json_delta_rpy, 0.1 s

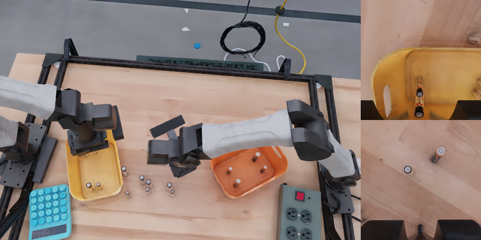R -15 -10 35, 29 17 -94, 53 -85 1, 7. L 20 293 57, 2 -4 -100, -94 -33 -1, 34. Camera -307 -7 967, 44 1 -90, 7 -100 2

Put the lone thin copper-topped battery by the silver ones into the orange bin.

{"right": {"position": {"x": 0.1, "y": -3.1, "z": 14.6}, "rotation": {"roll": -0.2, "pitch": 0.0, "yaw": -0.3}, "grip": 0.00}, "left": {"position": {"x": 2.1, "y": -14.4, "z": 16.0}, "rotation": {"roll": -1.0, "pitch": -0.6, "yaw": 3.0}, "grip": 0.46}}
